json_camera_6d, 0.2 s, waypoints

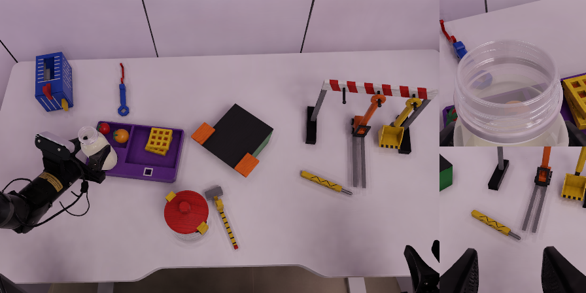R 306 159 568, -11 -55 83, 99 -12 6, 35. L -278 -2 849, 39 -56 73, 90 38 -20, 53. Camera 850, -3 -44 -90
{"right": {"position": [0.306, 0.159, 0.568], "rotation": [-0.073, -0.827, -0.557, 0.991, -0.124, 0.055], "gripper": 0.035}, "left": {"position": [-0.278, -0.002, 0.849], "rotation": [0.165, -0.733, -0.659, 0.904, 0.380, -0.196], "gripper": 0.053}}

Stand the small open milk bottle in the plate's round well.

{"right": {"position": [0.306, 0.159, 0.568], "rotation": [-0.073, -0.827, -0.557, 0.991, -0.124, 0.055], "gripper": 0.036}, "left": {"position": [-0.278, -0.001, 0.850], "rotation": [0.160, -0.739, -0.654, 0.903, 0.378, -0.206], "gripper": 0.046}}
